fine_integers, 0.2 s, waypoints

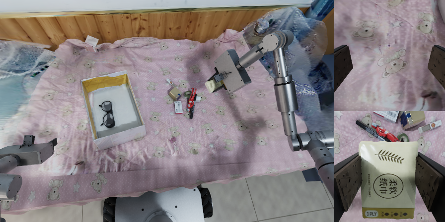R 574 -260 191, 8 32 -95, 92 33 19, 47. L 360 456 141, 54 3 -84, 3 -100 -1, 78. Camera 153 27 872, 40 -9 -91, -7 -100 6
57354,-26022,19129,-16903,-24689,-4728,4663,36044,45621,14070,-29911,-447,-8780,7800

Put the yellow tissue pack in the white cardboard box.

57261,-24278,19512,-17019,-24698,-4908,4109,36036,45585,14056,-29922,-456,-8780,7784
